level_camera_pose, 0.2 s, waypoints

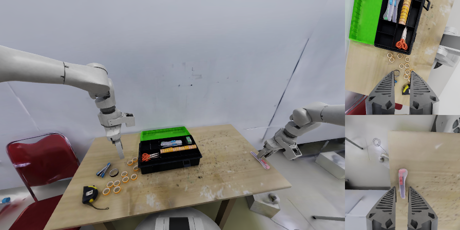R 562 627 559, -6 96 27, -98 0 -20, 42. L -266 485 465, 0 100 0, 42 0 -91, 57. Base. Camera 672, 0 50 87, 100 1 0
R640657390494596527402500480042 L434621366500600500542500409057 B500500500

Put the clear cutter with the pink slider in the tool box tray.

R641661390495596527402500479044 L434621366500600500542500409058
